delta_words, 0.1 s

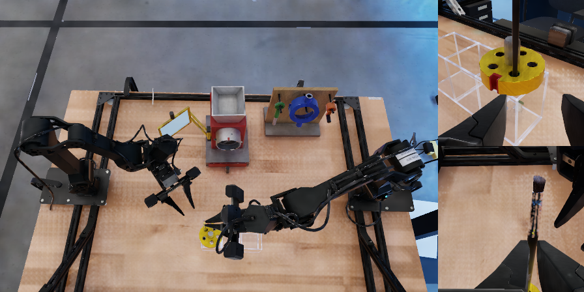R -24 825 163, -87 49 3, 4 1 100, 4. L -94 894 219, 56 27 -78, -81 -1 -58, 31. Camera 1022, 0 91 43, 100 0 0

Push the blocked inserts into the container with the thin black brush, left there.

R down 11 tipaway 0 close 4 L right 0 open 1
